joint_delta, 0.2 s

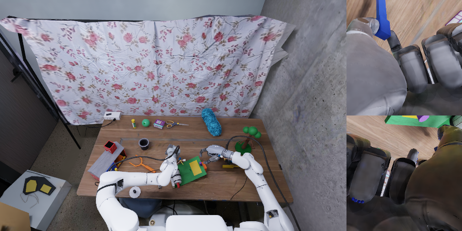R joints -49 -48 -10 -101 -12 25 43, 498 -145 158, -13 43 -89, -96 -29 0, 39, tips -60 -143 231, -57 -191 231, -26 -142 131, -7 -150 124, 12 -154 121. L joints -7 42 99 -123 62 59 -50, 533 65 113, 14 33 -93, 99 -9 12, 15, tips -51 152 224, -51 176 225, -20 146 129, -1 149 124, 18 153 119. Camera -65 66 1251, 66 -1 -75, 0 -100 0

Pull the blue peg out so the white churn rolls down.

R500500500500500500500503t500500500i500500500m500500500r500500500 L464474549553541453466485t500500500i500500500
